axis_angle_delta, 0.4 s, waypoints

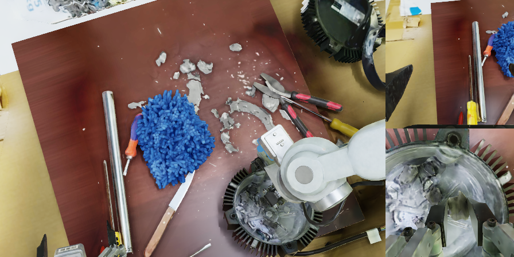R 256 -151 47, 6 1 -100, 22 -98 0, 23. L 308 213 209, 82 -12 -57, -15 -99 -1, 101. Camera 121 82 1194, 27 -11 -96, -37 -93 0

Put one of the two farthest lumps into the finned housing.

right position: -0.2 -0.2 -1.5; rotation: -0.55 0.60 -0.58 0.2; gripper: 0.0
